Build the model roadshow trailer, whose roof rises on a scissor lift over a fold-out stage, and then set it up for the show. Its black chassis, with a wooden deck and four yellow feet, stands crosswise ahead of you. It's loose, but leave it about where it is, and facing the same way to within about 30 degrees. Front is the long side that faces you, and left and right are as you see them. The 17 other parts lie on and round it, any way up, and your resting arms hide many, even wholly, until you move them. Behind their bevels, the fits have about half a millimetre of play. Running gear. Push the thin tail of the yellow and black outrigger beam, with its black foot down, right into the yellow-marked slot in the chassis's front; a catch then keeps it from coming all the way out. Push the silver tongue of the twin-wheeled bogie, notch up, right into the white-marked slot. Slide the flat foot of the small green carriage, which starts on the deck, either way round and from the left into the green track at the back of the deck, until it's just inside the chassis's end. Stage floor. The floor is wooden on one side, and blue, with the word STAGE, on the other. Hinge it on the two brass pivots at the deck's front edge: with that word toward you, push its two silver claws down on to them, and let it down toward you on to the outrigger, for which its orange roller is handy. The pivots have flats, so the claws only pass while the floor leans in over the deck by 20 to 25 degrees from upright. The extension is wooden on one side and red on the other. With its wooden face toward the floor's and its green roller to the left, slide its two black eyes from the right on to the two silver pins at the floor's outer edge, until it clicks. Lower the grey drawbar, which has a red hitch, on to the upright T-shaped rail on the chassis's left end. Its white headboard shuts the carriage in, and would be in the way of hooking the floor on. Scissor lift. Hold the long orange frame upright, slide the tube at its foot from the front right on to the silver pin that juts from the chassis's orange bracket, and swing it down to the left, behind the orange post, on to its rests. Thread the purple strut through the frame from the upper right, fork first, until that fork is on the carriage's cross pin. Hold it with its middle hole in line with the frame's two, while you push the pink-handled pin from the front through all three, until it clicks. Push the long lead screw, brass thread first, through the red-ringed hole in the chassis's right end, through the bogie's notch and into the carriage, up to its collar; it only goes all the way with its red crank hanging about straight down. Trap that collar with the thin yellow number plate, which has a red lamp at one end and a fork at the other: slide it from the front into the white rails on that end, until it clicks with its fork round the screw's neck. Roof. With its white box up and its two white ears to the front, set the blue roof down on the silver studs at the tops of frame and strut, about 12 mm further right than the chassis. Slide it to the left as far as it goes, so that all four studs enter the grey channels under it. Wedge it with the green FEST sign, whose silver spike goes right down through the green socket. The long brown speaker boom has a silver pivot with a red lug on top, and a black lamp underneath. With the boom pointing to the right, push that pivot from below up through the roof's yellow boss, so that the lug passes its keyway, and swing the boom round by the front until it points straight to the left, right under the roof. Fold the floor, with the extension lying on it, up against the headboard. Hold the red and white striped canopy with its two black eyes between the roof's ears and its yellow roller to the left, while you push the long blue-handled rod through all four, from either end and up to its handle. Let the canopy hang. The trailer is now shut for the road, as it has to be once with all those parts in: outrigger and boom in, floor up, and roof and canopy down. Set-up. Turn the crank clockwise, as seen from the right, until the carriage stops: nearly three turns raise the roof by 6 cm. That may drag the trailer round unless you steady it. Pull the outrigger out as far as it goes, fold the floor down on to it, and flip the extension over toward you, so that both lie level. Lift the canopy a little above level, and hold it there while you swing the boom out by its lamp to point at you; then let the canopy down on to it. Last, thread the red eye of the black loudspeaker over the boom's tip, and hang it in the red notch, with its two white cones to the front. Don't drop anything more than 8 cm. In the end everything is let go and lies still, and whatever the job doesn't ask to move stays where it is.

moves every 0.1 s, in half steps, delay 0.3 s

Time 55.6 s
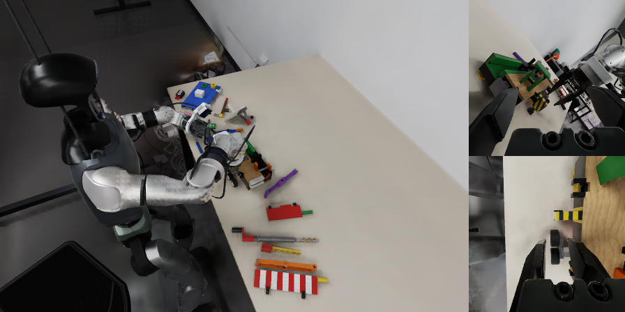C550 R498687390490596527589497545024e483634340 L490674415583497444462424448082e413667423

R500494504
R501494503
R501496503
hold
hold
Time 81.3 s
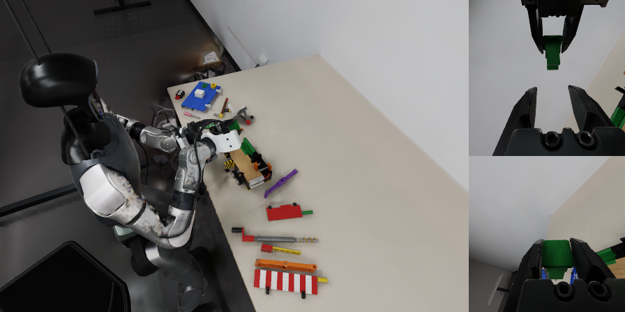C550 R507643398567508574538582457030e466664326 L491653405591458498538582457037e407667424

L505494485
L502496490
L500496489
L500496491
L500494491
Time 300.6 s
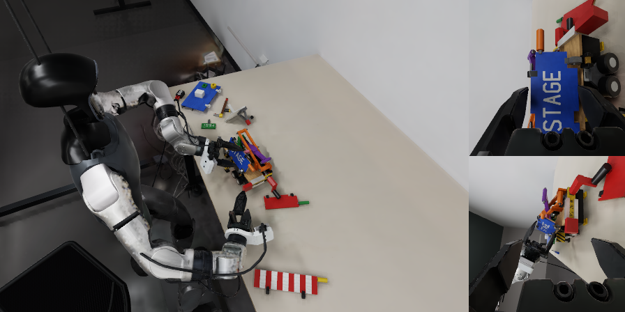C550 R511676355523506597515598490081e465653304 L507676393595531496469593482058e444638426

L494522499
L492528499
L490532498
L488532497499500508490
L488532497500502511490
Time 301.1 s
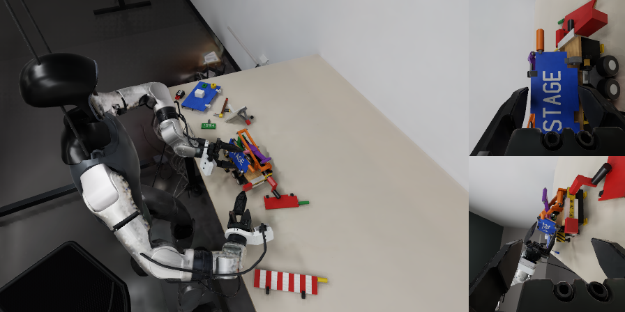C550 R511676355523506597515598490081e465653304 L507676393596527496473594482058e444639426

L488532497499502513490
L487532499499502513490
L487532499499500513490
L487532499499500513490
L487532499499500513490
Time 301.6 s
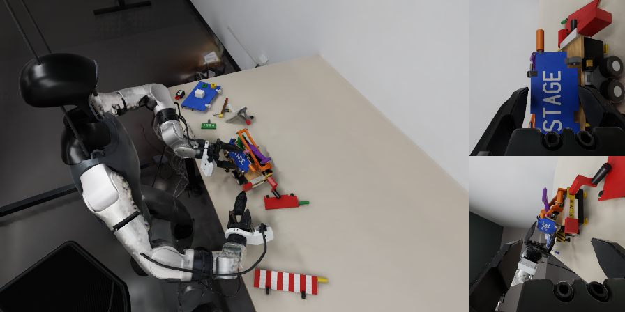C550 R511676355523506597515598490081e465653304 L507676393597525496475595482058e444640426

L487530499500502511490
L487530499500502511490
L486532498499502513490
L486532498499500513490
L486532498499500513490
L487530499499500513490
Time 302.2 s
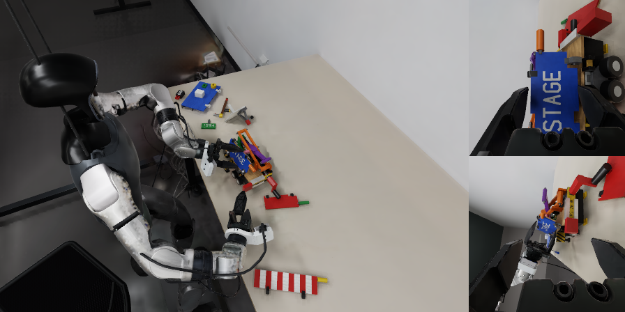C550 R511676355523506597515598490081e465653304 L507676393597525496475595482058e444640426

L487530499499502513490
L487530499499502513490
L488530497499500513490
L488530497499500513490
L487530499499500513490
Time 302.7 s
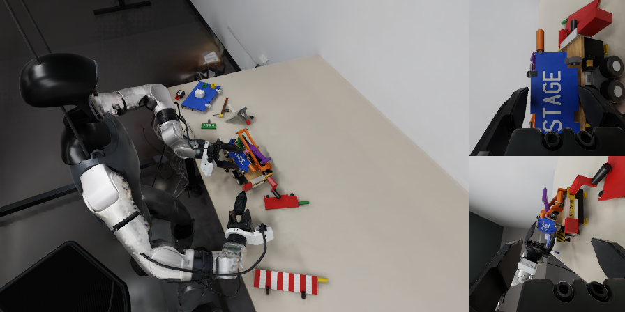C550 R511676355523506597515598490081e465653304 L507676393597524496475595482058e444640426

L487528499499500513490
L487528499499500513490
L487528499499500513490
L487530499499500513490
L491520500499502513490
L494508504496502514490
L496500505496502514490
L499490506498502510490
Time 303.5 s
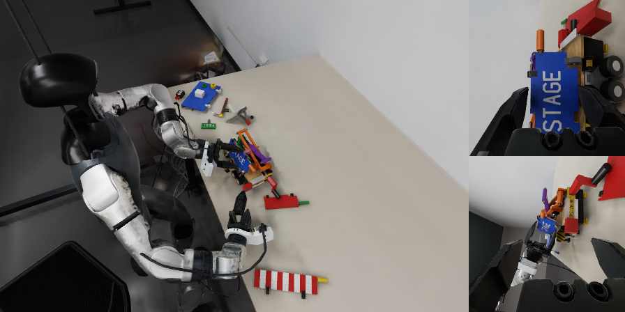C550 R511676355523506597515598490081e465653304 L507677393596526496474595483058e443639426

L502490505
L503490503
L505492504
L505490504
L505490504
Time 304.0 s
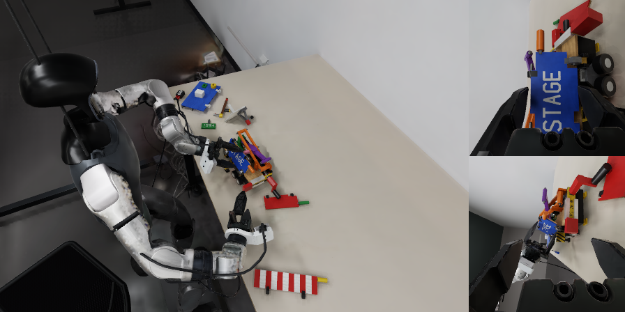C550 R511676355523506597515598490081e465653304 L506677393594534494466592481058e443637427

L505490504
L504494502
L502496501
hold
hold
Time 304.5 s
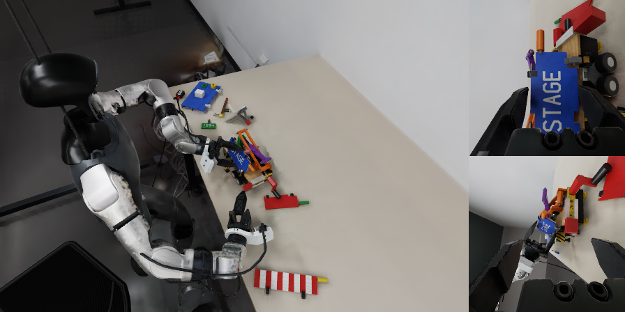C550 R511676355523506597515598490081e465653304 L507676394594533494467592482058e443637427

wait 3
L501502498
L501502498501500498490
L501504498
L499506497
L497508497
L497510497
L497512497
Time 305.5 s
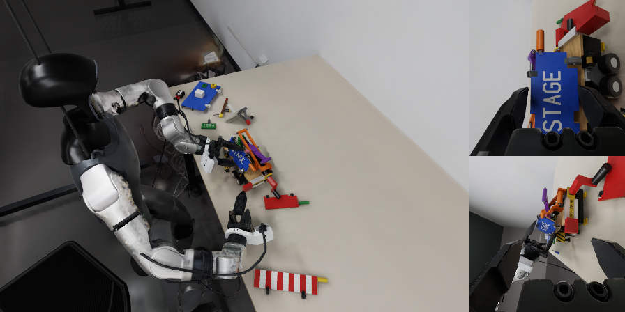C550 R511676355523506597515598490081e465653304 L507676394595532494468593481058e443637427

L496510498
L496508498
L496506498
L496506498
L498506499
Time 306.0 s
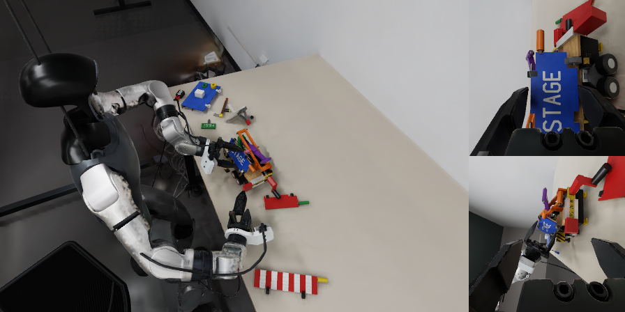C550 R511676355523506597515598490081e465653304 L507677393595531495468593481058e443638427

L498504499
L498504499
hold
hold
hold
hold
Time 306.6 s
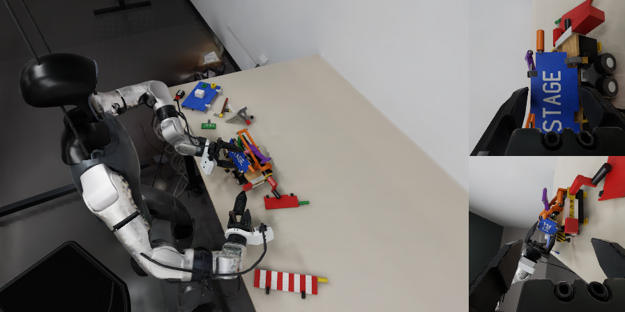C550 R511676355523506597515598490081e465653304 L507678393595532494468593482058e443638427

L501502498
L499504497499500497490
L498504499
L498504499
L499506497
L497508497
L497508497
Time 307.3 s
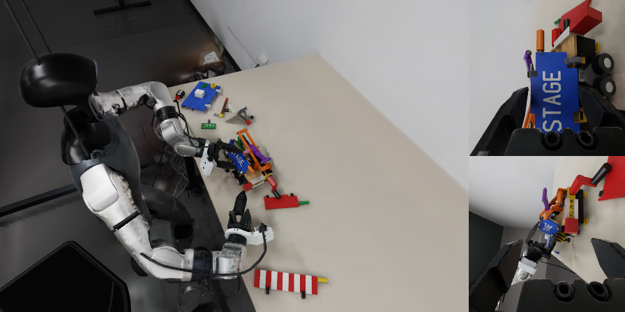C550 R511676355523506597515598490081e465653304 L507678393595530494469593482058e443639426

L497508497
L497508497
L497508497
L497508497
L497508497
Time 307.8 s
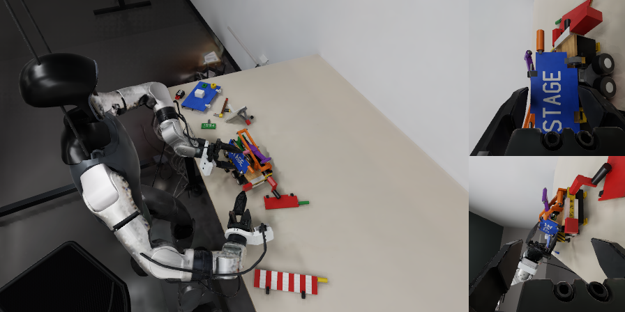C550 R511676355523506597515598490081e465653304 L506678393596529495470594482058e443639426

L496508498
L496508498
L497508497
L497508497
L497508497
L496508498
L496508498
L499508497
L499508497499502506490
L500508500499502508490
L500508500499502508490
L499508497499500506490
L499508497
L498508499
L496508498
L494508498
L494506498
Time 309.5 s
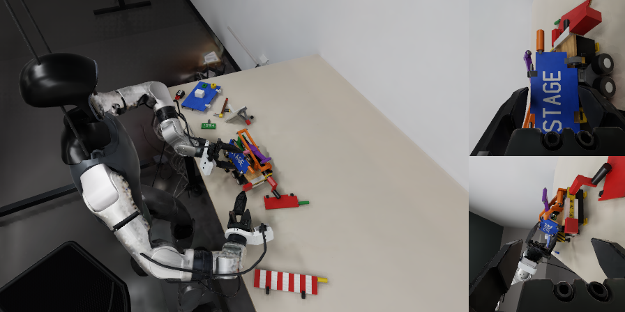C550 R511676355523506597515598490081e465653304 L507678393595530494469593482058e443639427

L496506498
L496508498
L498508499
L498508499
L498508499
L496508498
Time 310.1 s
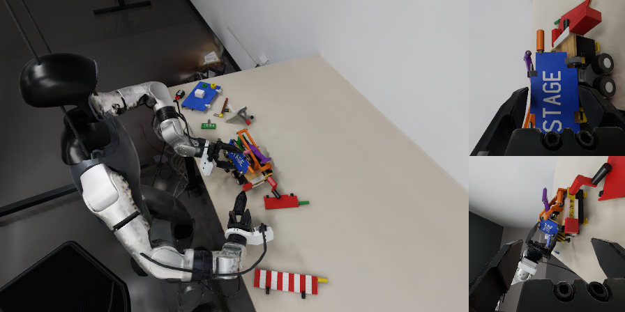C550 R511676355523506597515598490081e465653304 L507678393595531494469593482058e443639426

L496508498
L496508498
L498508499
L498506499
L499506497
L499506497
L498506499
L498506499
L498506499
L499506497
L499506497
L496508498
L494510498498500506490
L494512498499500506490
L494514498499498506490
L494514498499498508490
L493516497500498509490
L493516497500498509490
L493518497500500509490
L493516497499502508490
L491516496499504508490
L491516496499504506490
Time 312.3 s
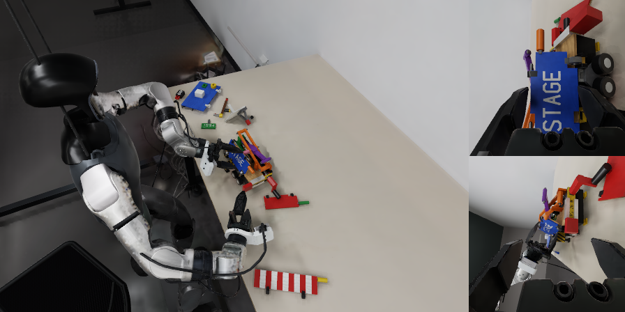C550 R511676355523506597515598490081e465653304 L507678393595531496469593482058e443639426

L491518496499502506490
L493518497499502506490
L492518499499502508490
L490518498499502508490
L491518496499502508490
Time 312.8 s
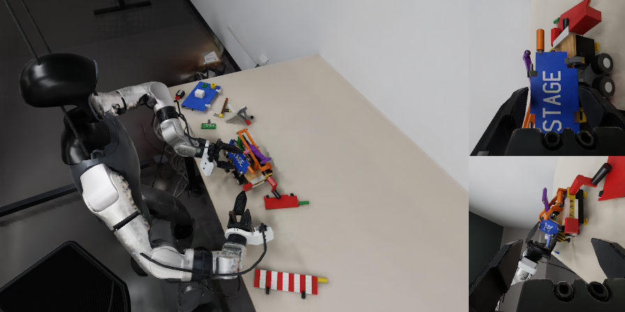C550 R511676355523506597515598490081e465653304 L507678393595531495468593482058e443639426

L493518497499500508490
L492518499499500506490
L492518499499502506490
L491516496499502506490
L491518496499502508490
L492518499499500508490
L492518499499500508490
L490516498500500504490
L491516496501500503490
L491514496503500499490
L491516496504500500490
L491516496504500500490
L491516496504500500490
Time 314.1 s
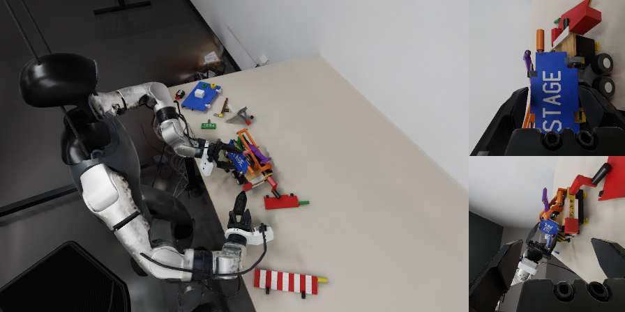C550 R511676355523506597515598490081e465653304 L506678393595530496470594482058e443639426

L491516496
L491516496
L493516497501502507490
L493516497501502507490
L493516497501502507490
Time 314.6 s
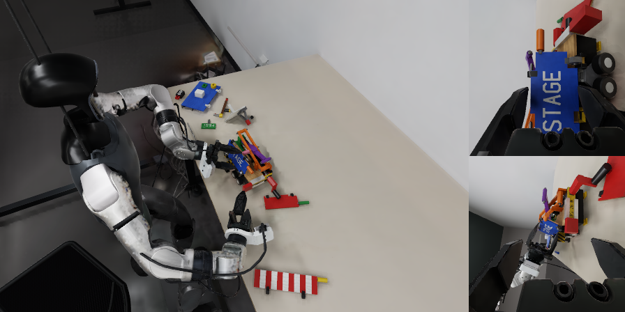C550 R511676355523506597515598490081e465653304 L506678393597526497474595484058e443641425

L493516497499502506490
L496504498
L496502498
L496502498
L496502498
hold
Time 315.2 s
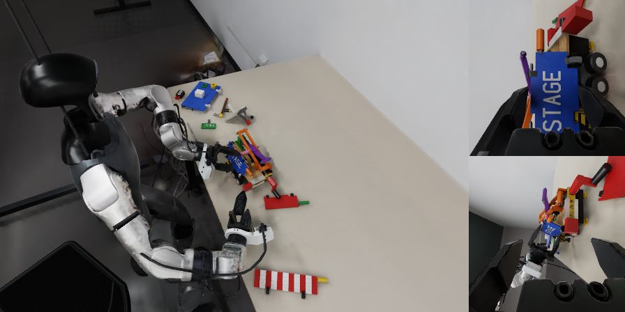C550 R511676355523506597515598490081e465653304 L505680392596529496471594484058e443641425

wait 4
L496502498
L498504499497500501490
L498506499495498502490
L498506499
L498504499
L498504499
hold
hold
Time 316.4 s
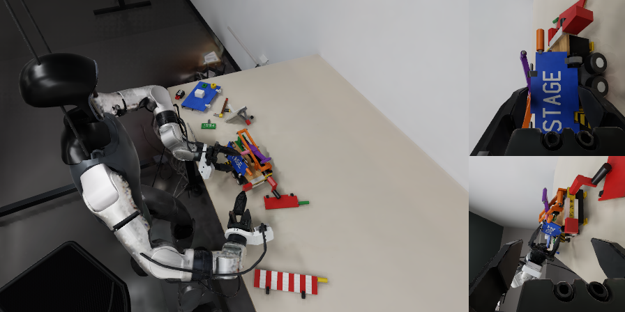C550 R511676355523506597515598490081e465653304 L505680393596528496472594483058e443641425

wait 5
L498502499500500500514
L498502499502500501506
hold
L502496505
L501496503
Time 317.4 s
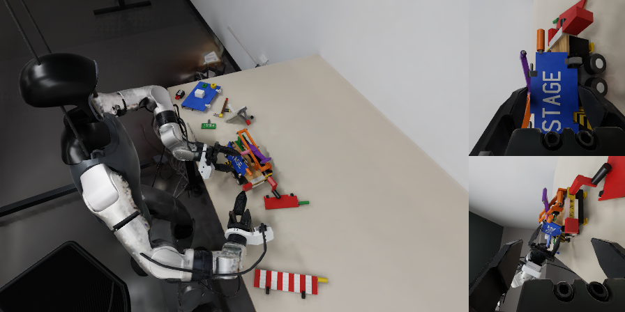C550 R511676355523506597515598490081e465653304 L505681392596529496470594481066e443642425

hold
hold
L490494502
L480492502
L474490504
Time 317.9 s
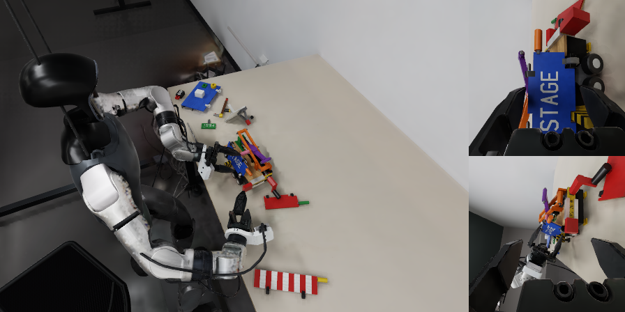C550 R511676355523506597515598490081e465653304 L505681392596529496471594483064e443642425

L484494506
L487494510
L488492512
L486492512
L488490512
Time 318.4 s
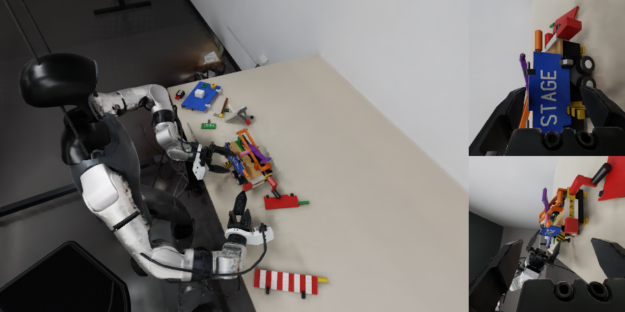C550 R511676355523506597515598490081e465653304 L501680391595530494470594483064e442641427

L489488510
L493488512
L499484506499498493500
L504486506499498493500
L507486505499498493500
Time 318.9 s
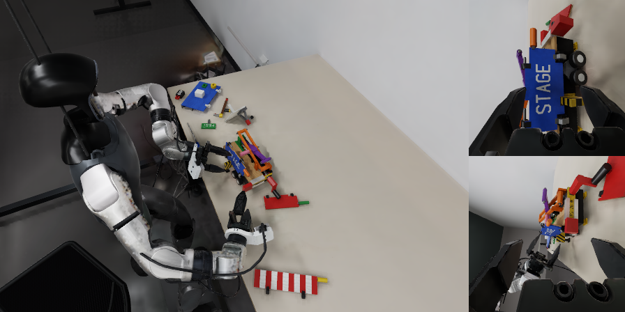C550 R511676355523506597515598490081e465653304 L497681392595532495467593483064e441641428

L507486505499498493500
L507486505501496494500
L505488504
L503494503
hold
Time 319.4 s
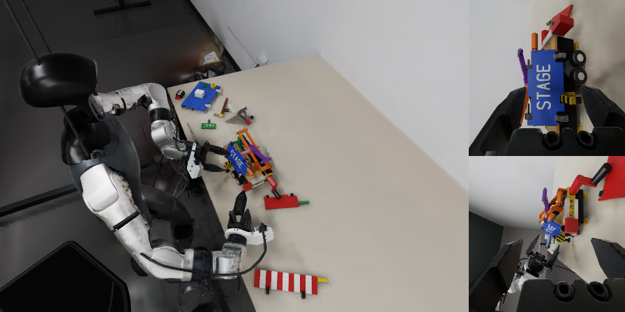C550 R511676355523506597515598490081e465653304 L497679392595530496470594482064e440641428

hold
hold
R495502507488492493460 L508484506484492502500
R490506513475484483460 L516466509471486503500
R486510518465480476460 L517458512459482504500
R486508518464478473477 L516458513457482503500
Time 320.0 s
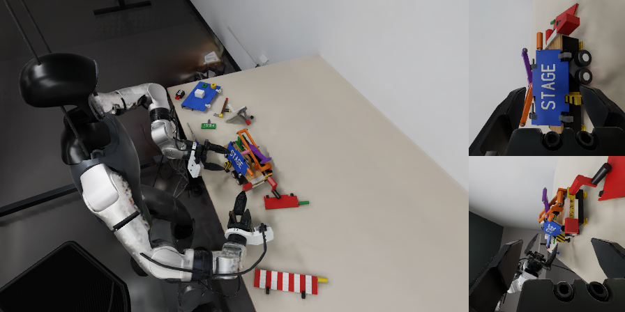C550 R510676355521509597517598487058e465652304 L498677394595530498471593477064e439641429

R488506517466478472489 L514462519456480505500
R492506514467480470500 L510464522455482504500
R496504514469482467500 L506468527455482504500
R499500513469482465500 L504470532455482504500
R503498512470482463500 L503474534455484504500
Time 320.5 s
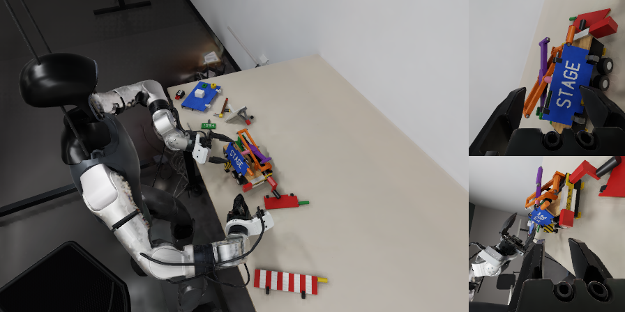C550 R508678358510528595536588470026e466650303 L500671398594533503473582449064e436640432

R507496509473482462500 L499478539455484504500
R509496508474482460500 L494482543455482502500
R509494508474482460500 L492484549455482502500
R511492509474482458500 L487488555456480501500
R514490508476484459500 L484488563454480500500
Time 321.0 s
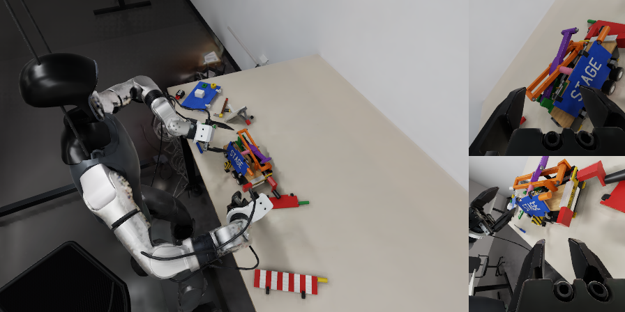C550 R508678361507546589561568460026e468647302 L500667407592539505480560422064e428639437

R517488507479484458500 L478488567456480496500
R517488507479484458500 L474484569459480495500
R515490506485488469500 L484484547472486494500
R513490506488490473500 L481482544475488493500e455496502
R515488505488490473500 L472486553473486493500e447492501
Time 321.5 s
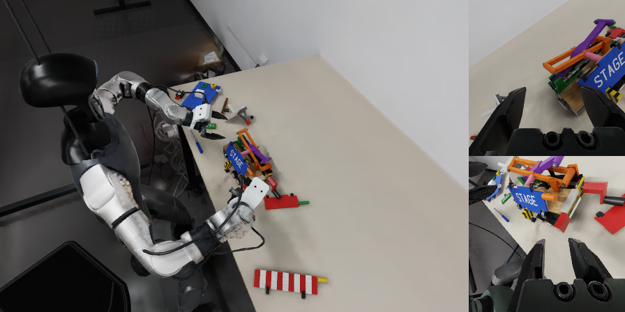C550 R509676363510558581582541461026e469644302 L494667421590542508493532406064e415638441

R515486505487490470500 L468482564475482492500
R515486505487490470500 L469468561480484487500
R515488506487490470500 L462470558480484487500
R517486507488490468500 L457468564481484488500
R514488504492494477500 L474472541486490487500
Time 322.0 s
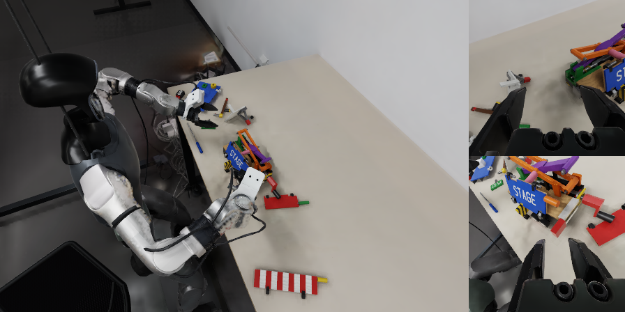C550 R510675364514563577591523465026e470642303 L487666433590542511505515401064e404634441

R514488504492494477500 L472466540488490486500
R515486505491492474500 L461464544491488485500
R517486507488490468500 L449456558493486486500
R515486505491492476500 L467464536493492486500
R515486506489490471500 L486480518495496491500
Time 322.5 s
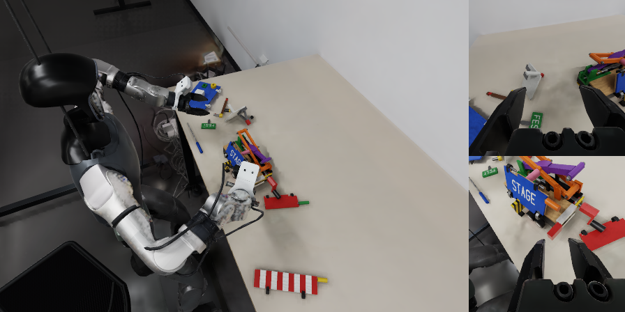C550 R511674365518566573596506471026e471640303 L478662444591538517517505402064e396626440

R517484507486486466500 L498494506
R518482510484482456500 L498500506
R519482511482482455500 L497502507
R517484512481482453500 L497502507
R517484512481484453500 L497502507
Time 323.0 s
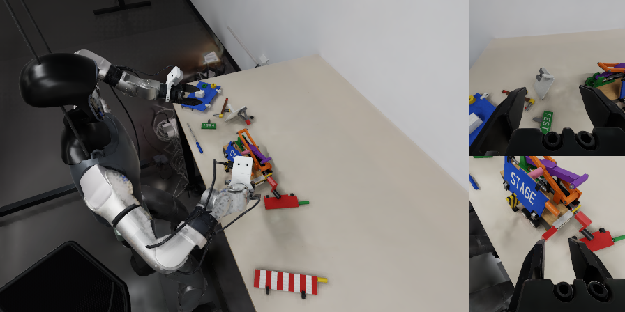C550 R513672367524568569597484482026e472639303 L474657448593532519519501402064e393619438

R515486511481482453500 L498502506
R514486513482482455500 L498502504
R513488514483482453500 L498500504
R512490514483482453500
R507492514483480453500
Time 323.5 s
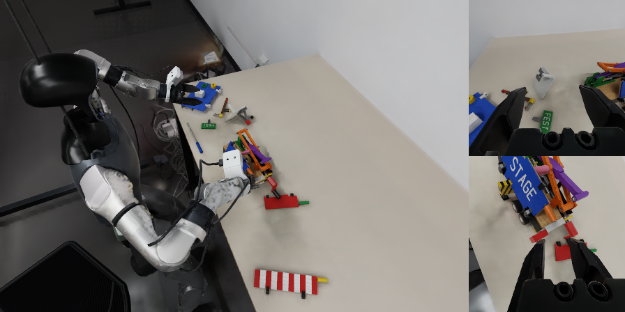C550 R514671369535568564589455500026e472637304 L474657448593533519519501402064e393619438

R506492516483480453500
R501496518486478452500
R497500518488478453500
R498496514493484466500
R503500512494492478500
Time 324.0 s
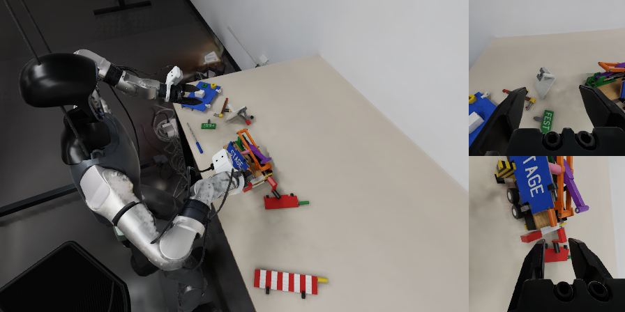C550 R513672372545565561571432519026e473637304 L474657448593533519520501402064e393619437

R510500513497496486500
R513500516497496486500
R516498513498496484500
R515498515498496484500
R515498515500494485500
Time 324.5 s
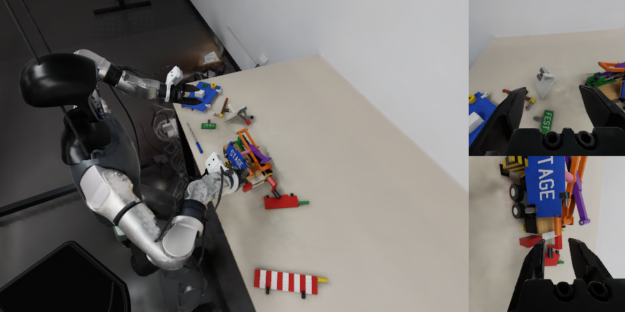C550 R512674375549561562559424528026e473638305 L474657448593533519520501402064e393619437

R514494513501496487500
R512490507502498490500
R510488507501500492500
R510486507501500492500
R508488506501500492500
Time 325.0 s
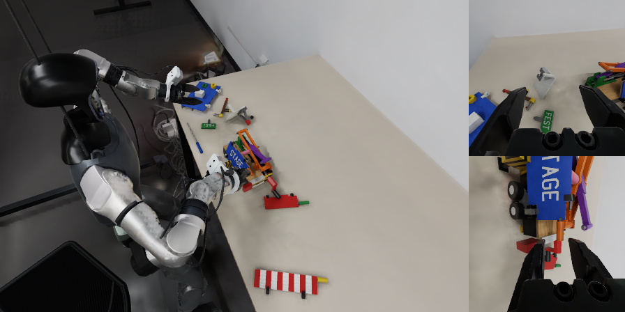C550 R513676377550560563554422531026e474639307 L474657448593533519520501402064e393619437

R509486504503500493500
R507488503
R506492502
R504494502
R502496501
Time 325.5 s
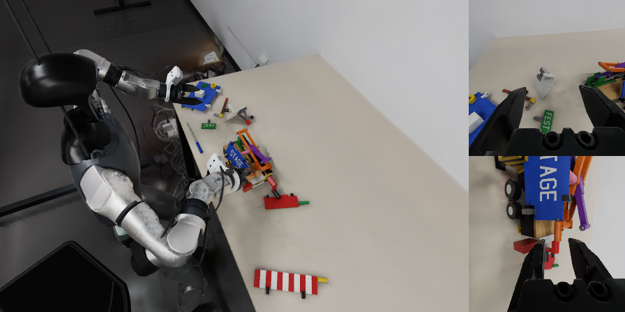C550 R514675377551558563552421531026e474639307 L474657448593533519520501402064e393619437

hold
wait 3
R505508509
R509514515
R513518516497500501500
R510520511
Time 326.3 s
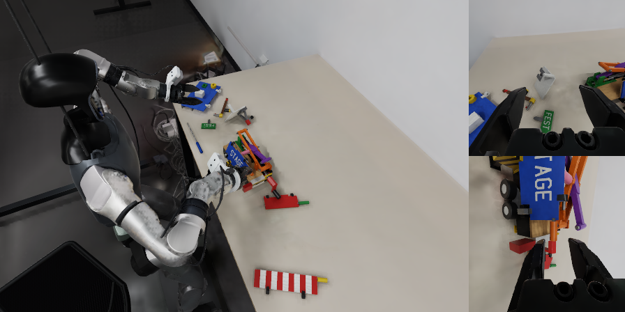C550 R514675378552557564552420530026e475640308 L474657448593533519520501402064e393619437

R507514505
R507514503
R507512505
R508514508
R509514508
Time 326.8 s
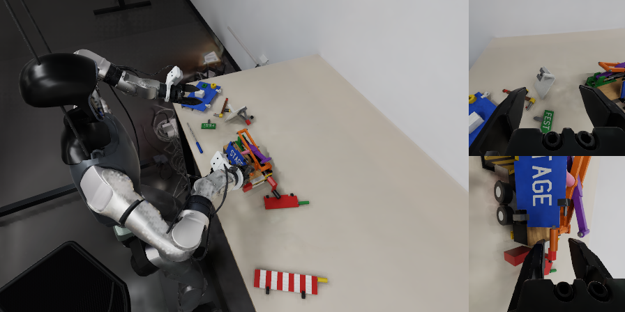C550 R517677381552557564552420530026e476642311 L474657448593533519520501402064e393619437

R506510507
R503506503
hold
hold
hold
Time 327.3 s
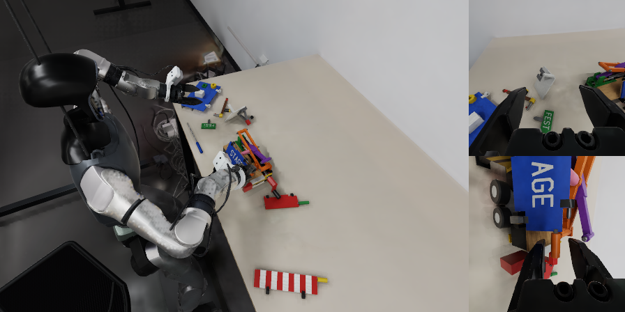C550 R518679382552558563552420530026e476643313 L474657448593533519520501402064e393619437

hold
R500502500500500500474
R500500500500500500474
R500500500500500500486
R500502500500500500491
R500502500500500500491
